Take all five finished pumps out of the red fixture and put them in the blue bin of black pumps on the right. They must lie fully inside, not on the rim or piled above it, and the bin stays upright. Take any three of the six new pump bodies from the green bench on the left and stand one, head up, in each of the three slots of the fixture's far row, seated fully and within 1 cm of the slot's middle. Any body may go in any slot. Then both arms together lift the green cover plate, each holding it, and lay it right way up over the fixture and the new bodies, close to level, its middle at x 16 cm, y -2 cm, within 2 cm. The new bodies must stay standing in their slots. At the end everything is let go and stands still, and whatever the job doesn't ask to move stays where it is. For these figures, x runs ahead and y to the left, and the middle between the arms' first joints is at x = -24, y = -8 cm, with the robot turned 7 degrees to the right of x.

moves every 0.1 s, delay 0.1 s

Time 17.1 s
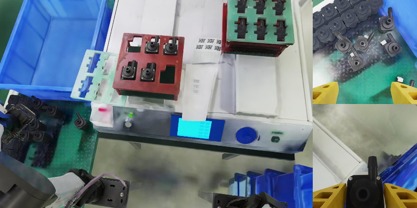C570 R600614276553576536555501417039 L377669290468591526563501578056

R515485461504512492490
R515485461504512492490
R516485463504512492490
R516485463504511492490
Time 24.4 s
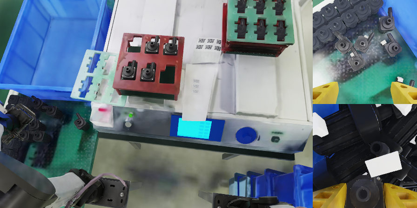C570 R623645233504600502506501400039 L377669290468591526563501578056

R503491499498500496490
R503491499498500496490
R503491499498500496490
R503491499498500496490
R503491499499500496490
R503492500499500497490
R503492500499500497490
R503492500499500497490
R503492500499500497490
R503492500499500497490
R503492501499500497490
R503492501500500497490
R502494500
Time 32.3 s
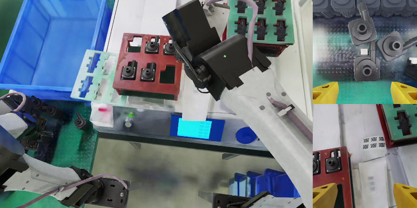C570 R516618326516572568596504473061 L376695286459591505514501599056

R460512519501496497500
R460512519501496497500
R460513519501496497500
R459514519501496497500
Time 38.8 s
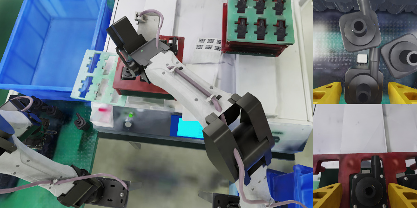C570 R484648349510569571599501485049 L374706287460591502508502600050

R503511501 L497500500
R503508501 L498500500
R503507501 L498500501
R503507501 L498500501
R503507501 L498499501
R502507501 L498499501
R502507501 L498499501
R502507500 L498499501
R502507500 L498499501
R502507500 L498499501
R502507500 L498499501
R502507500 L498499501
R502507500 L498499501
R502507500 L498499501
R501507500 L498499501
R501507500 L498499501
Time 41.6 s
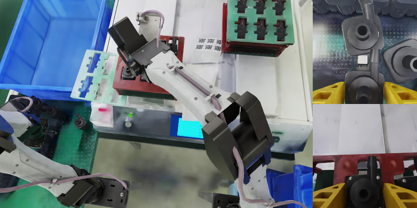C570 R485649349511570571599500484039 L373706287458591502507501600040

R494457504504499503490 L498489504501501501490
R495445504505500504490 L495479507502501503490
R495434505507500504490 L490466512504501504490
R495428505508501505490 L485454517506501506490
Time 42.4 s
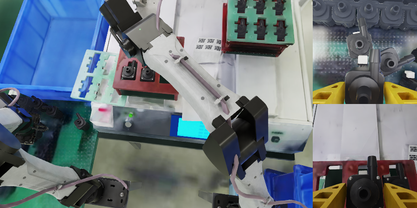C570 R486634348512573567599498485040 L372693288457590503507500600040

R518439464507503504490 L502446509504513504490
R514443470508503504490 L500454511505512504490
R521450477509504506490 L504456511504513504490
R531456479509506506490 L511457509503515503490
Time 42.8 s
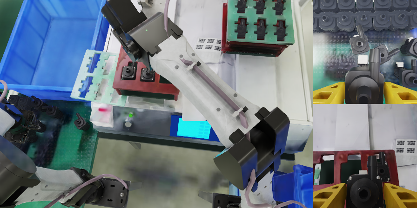C570 R491629339515575565598495483040 L373679288457590507516500599040

R538457479508507506490 L515454510503516504490
R542453482509508507490 L516455513505517505490
R544453483510508507490 L519459515505517505490
R541456482509507507490 L521464514504517504490
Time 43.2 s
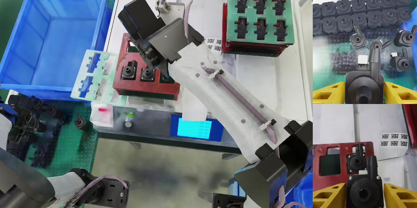C570 R502627333519576562597494478040 L378668288456589512528501596040

R540459481509506507490 L522466513504517504490
R539461481509506506490 L522465513504517504490
R539462481508506506490 L521464514505516504490
R538463481508506506490 L522464514505516504490
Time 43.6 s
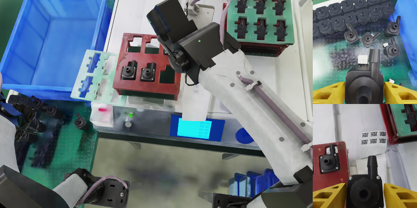C570 R517625329523576560595495470040 L385660288457589518541501591040

R539464480508505505490 L522464513505516504490
R539466479507504505490 L523465512505516504490
R539467479507504504490 L523465512506516504490
R539468479507504504490 L525466512506517503490
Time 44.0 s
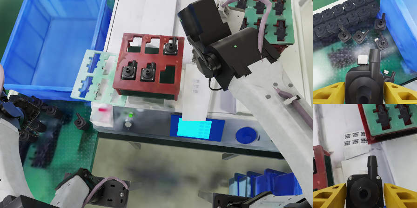C570 R530623324526577558593497463040 L391652290458587524552501585040

R537470479506503503490 L525467512506516503490
R538470478506503503490 L526468513505516503490
R537471478506503502490 L528469513505516503490
R536471479506503502490 L528470512505516502490
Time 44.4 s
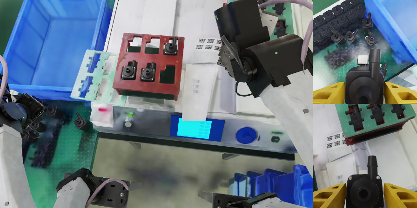C570 R544621319529578555590497456040 L399645292461586531564501577040

R536472478506503502490 L528470512506515502490
R536473477506503502490 L529471513506515502490
R534474476506503502490 L530473513506515502490
R532474475507503501490 L530475513505514501490
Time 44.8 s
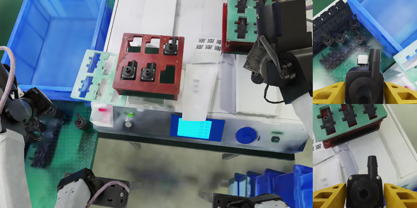C570 R558619313533579551586497449040 L407638295464585538574501567040

R532474474506503501490 L531476512505513501490
R531475474506503501490 L530477512505512501490
R530475473506504501490 L529480513504511500490
R529477472506504501490 L528482513503510500490
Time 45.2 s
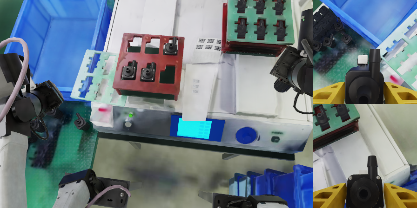C570 R571618306536581547582498442040 L416633299471585544584500555040

R527477472506505500490 L528485514501510500490
R526477470506505500490 L528488514501509500490
R525477468505506500490 L529487513502509500490
R524478468505506500490 L528486512503508500490
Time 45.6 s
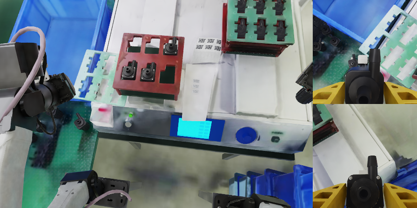C570 R583617298538582542575498434040 L426630303477585547590500544040

R522476468506506499490 L528484512503508500490
R521475467507506498490 L529485513503508500490
R519474467507506498490 L528485513503509500490
R518473465507507498490 L528486513502509500490
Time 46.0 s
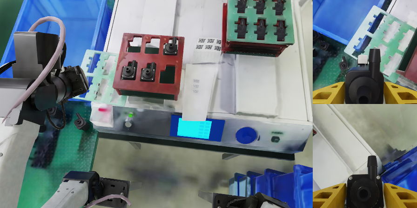C570 R593616287541584535567498425040 L435627307482585550594500534040

R516473465507508497490 L528486513502509500490
R515471466508508496490 L529486513502509500490
R514469465508508495490 L528487515502509500490
R513468464507509495490 L527488517502509500490
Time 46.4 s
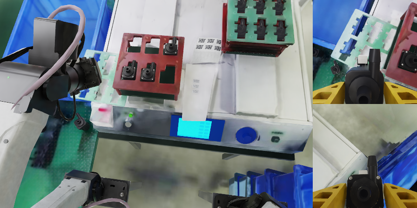C570 R601616275543586527555499417040 L444625312488585551597500524040

R512467466507508494490 L526489518502509500490
R514469467507508494490 L525490520502509500490
R515472467506508495490 L525490523502510499490
R515475468504508496490 L525491525502510499490
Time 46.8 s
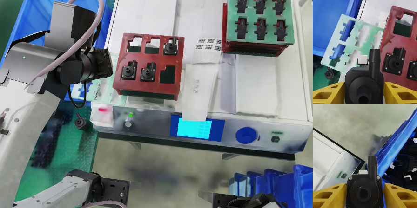C570 R608615262544588519542498409040 L452623318491586551599500516040

R516477469504507496490 L525492526501511499490
R516480469503508496490 L526493526501512499490
R515481469503508496490 L525493527501512498490
R513490474502506498490 L525494527500512498490
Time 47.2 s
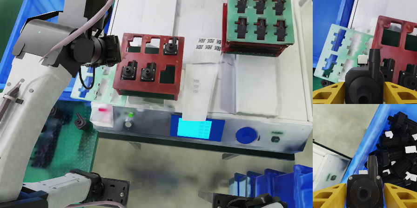C570 R615616249542590511527499404040 L457623327494586550600501509040

R511499477501505501490 L524495528500512498490
R509507480501505504490 L524496528500512498490
R508515484500504506490 L523497527500512498490
R506522488500504508490 L523498527500512498490
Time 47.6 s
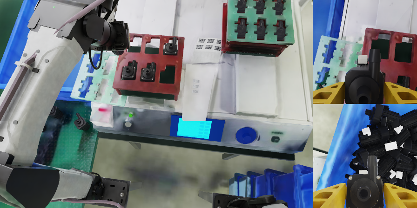C570 R620621239535594505517499401039 L462623337498587549600501501040

R506526491500504509490 L522498526500511498490
R508524493500504508490 L519503522500509498490
R508520495501503506490 L516506516500508499490
R507515496501502504490 L513506512500507499490
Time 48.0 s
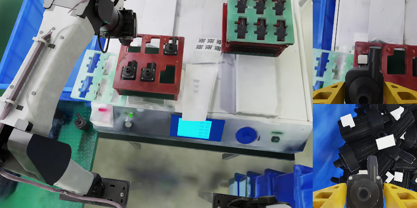C570 R621634235518598500511499401039 L466626345501588548600501495040

R506509498501502502490 L512503511501506498490
R506504500501501500490 L512499509502505497490
R505499501501501499490 L511501506502504498490
R504496501 L509503504501504498490
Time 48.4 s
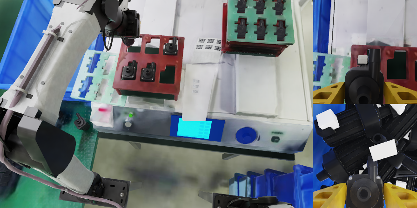C570 R622641233508600499508499400039 L468629348502589547600502492040

R504494502502501497490 L508506502500504498490
R504493502502501496490 L507509499498504499490
R505494502501501496490 L507512498497504499490
R505493503501500496490 L507515497497504499490
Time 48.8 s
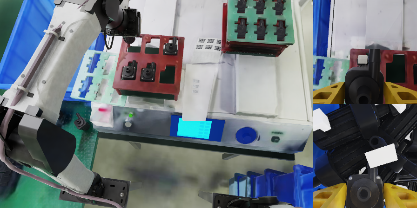C570 R623643232505600499507499400039 L468629349503588548600501492040

R504493503501500496490 L507514497497503499490
R504493502501501496490 L507513497497503499490
R504491502502501495490 L506510497498503499490
R504490502502501495490 L506509497498503499490
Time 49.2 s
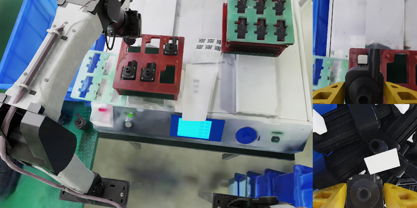C570 R623645232503600499507499400039 L468631349502588547600502492040

R504488503502500495490 L506508497498503499490
R503488504502500495490 L506507497498503499490
R504488505502500494490 L506507497498503499490
R504487505502500494490 L506507497498503499490
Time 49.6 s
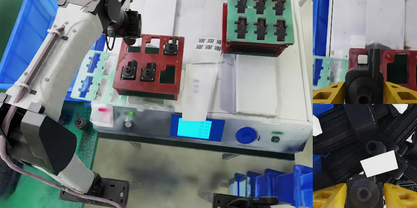C570 R623645232502600499506499400039 L468631349502588547600502492040

R503487504502500494490 L506507497498503499490
R503487504502500494490 L506507497498503499490
R503487505502500494490 L505507497498503499490
R503487505502500494490 L505505498
R503487504501500494490 L504502499
R503487504501500494490 L503501499
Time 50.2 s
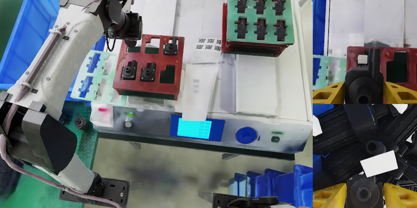C570 R623645232502600499506499400039 L469633349503589545600501491040

R504487504502500494490 L503500499
R504487504502500494490 L503500499
R504487505501500494490 L503500499
R504487505502500494490 L502500499
R503487505502500494490 L502500499
R503487505502499494490 L502500500
R503487504501500494490 L502500500
R503487505502500494490 L502500500
R503487505502500494490 L502500500
R503487505502500494490 L502500500
R504487505501500494490
R504487505502500494490
R503487504501500494490
R503487504501500494490
R503487504501500494523 L502503500499499500490
R503487503501500494523 L504505499499498499490
R504487503501500494520 L503507500498498499490
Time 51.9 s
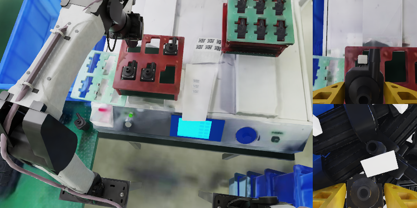C570 R623645232503600499506499400051 L470633349504589545599501489040

R503488503501500495500 L502508500498498499490
R503489503501500495500 L500509501497497499490
R503489503501500495500 L500506500498497499490
R503489503501500495500 L500506501498498500490
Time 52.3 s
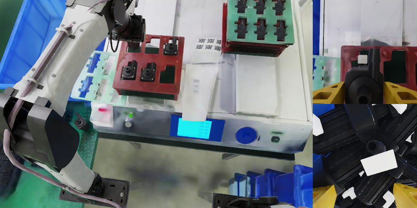C570 R623645232503600499506499400061 L471636349504590543599501489040

R503489503501500495500 L500506500
R503489503501500495500 L500507501498498500490
R503490502501500496500 L500506500
R503493502501500497500 L499507500
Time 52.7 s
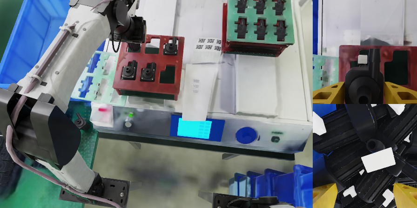C570 R623644232505600499506499400061 L471638349504591541599501490040

R503495502 L499506500
R503496502 L499508500499498500490
R503496502 L499508499
R503495501 L498508498
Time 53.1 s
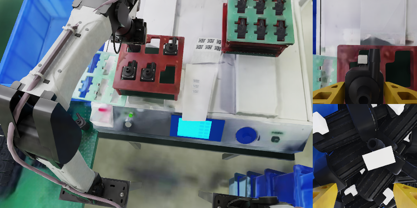C570 R623643232506600500506499400061 L471640349503591541599501490040

R503495501 L498508497501498499490
R503496501 L498507497502498498490
R503496501 L497505497502498498490
R503496501 L497499497502498498490
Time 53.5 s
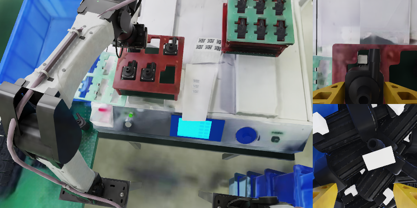C570 R623643232506600500506499400061 L471646349503592540599501490040

R503496501 L497495497503498498490
R503496501 L497494498503498498490
R503496501 L497494498503498498490
R503496501 L497493498504498498490
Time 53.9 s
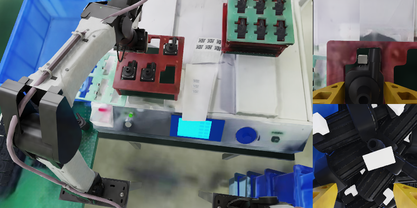C570 R623643232506600500506500400061 L471650348503592540599501489040

R502497501 L496494498504498498490
L496491497503498499490
L496494497
L496497497501498499490
